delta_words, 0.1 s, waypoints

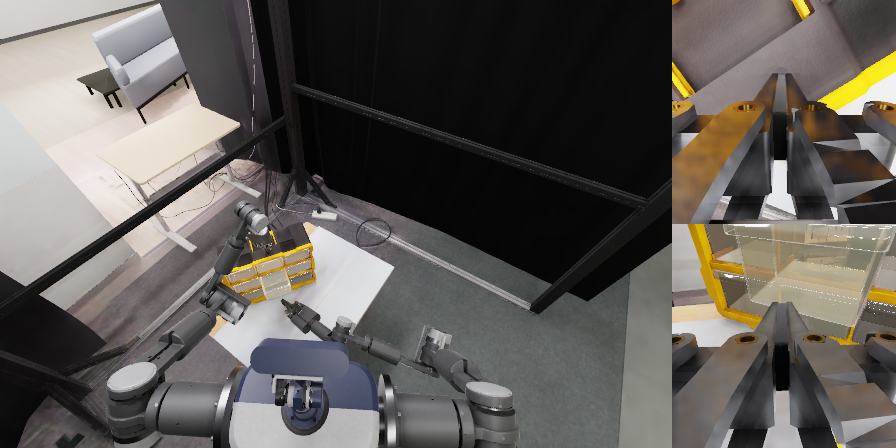R -229 1203 578, -68 36 64, 68 0 73, 0. L -290 1023 726, 4 98 20, 99 0 -17, 0. Camera 1355, 0 76 65, 100 0 0

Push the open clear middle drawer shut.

R left 10 away 20 tipaway 1 tipleft 1 L left 1 down 3 near 1 tipaway 0
